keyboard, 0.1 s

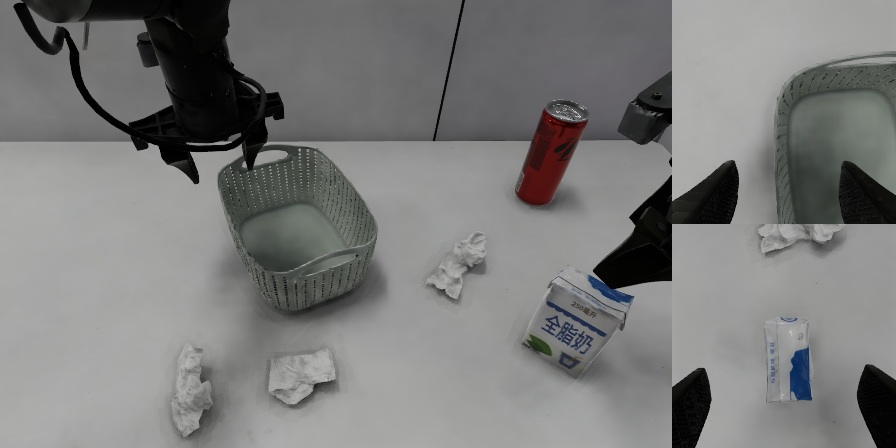R 250 274 262, -27 93 24, 69 2 72, 77. L -125 303 409, -5 96 28, 94 -5 34, 53. Camera 448, 1 70 72, 100 -1 0

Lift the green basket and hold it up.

R> f21 w1 x1 L> a2 f20 w4 k1 x7
